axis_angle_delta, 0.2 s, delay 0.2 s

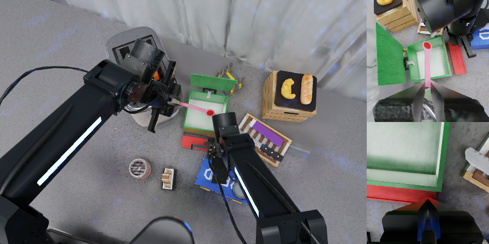R 390 -65 20, 12 10 -99, 19 -98 -7, 0. L 445 67 204, 23 -49 -84, -95 6 -30, 8. Camera 245 5 797, 25 7 -97, 27 -96 0

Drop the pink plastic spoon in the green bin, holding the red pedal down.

right position: -0.4 -0.3 -0.9; rotation: -0.40 0.91 -0.14 1.3
left position: 0.8 -0.8 -1.0; rotation: -0.80 -0.08 0.59 4.7; gripper: 0.0
